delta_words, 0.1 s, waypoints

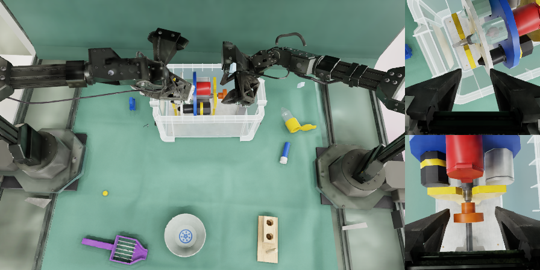R 73 776 477, -59 80 0, -1 -1 100, 58. L -74 703 430, 19 92 35, 95 -7 -32, 34. Camera 924, 1 92 40, 100 -1 0

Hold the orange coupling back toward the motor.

R right 2 down 6 near 5 tipright 1 close 42 L right 53 up 27 near 14 tipnear 4 ccw 15 tipleft 4 close 4
